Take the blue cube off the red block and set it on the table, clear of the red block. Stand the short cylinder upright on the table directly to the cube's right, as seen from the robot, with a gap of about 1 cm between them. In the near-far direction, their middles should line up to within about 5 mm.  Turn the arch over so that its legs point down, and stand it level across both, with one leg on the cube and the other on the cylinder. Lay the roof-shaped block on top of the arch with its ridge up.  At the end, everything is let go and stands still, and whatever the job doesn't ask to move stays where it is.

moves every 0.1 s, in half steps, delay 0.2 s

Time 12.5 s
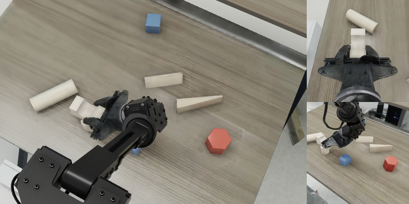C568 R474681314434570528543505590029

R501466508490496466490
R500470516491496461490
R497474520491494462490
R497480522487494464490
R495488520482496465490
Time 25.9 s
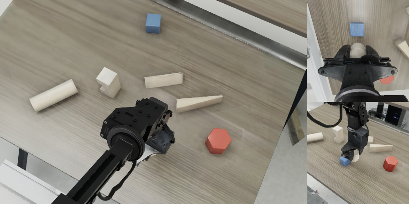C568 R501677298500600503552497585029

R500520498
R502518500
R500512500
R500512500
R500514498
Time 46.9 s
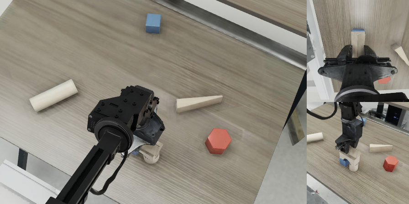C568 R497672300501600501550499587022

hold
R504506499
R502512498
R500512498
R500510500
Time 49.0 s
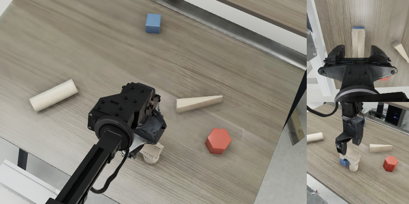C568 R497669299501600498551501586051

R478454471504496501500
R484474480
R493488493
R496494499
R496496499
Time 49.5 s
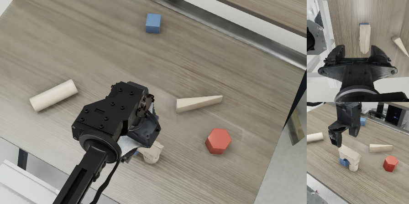C568 R496659295503600500551499586051

R496496499
R496496499
R496496499
hold
hold
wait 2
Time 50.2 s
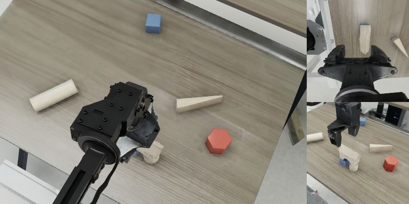C568 R495658295502600500550499586051

hold
hold
hold
hold
hold
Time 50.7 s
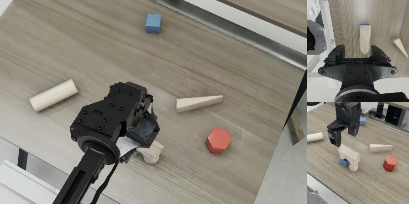C568 R495658295502600500550499586051

hold
hold
hold
hold
hold
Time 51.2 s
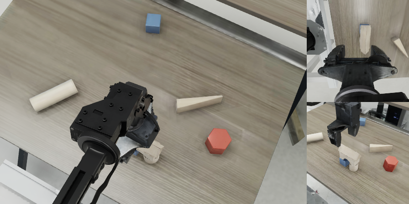C568 R495658295502600500550499586051

done
